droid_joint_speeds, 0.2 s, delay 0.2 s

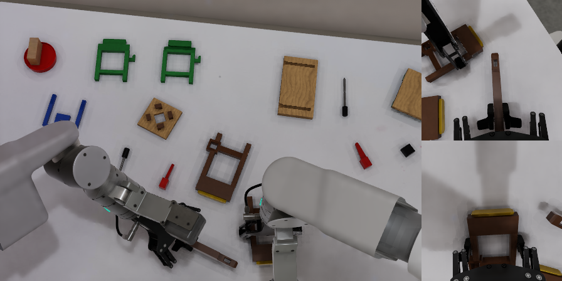R joints 90 22 -115 -89 -18 -33 59, 382 -36 15, -1 -1 -100, -22 98 0, 66. L joints -69 55 94 -92 -28 -2 -58, 342 98 37, -19 -61 -77, -96 29 0, 12. Camera 188 36 993, 33 5 -94, 16 -99 0

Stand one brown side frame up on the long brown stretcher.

[0.00, 0.34, 0.14, 0.12, 0.70, -0.11, -0.06, 0.65, 0.00, 0.00, 0.00, 0.00, 0.00, 0.00, 0.00, 1.00]
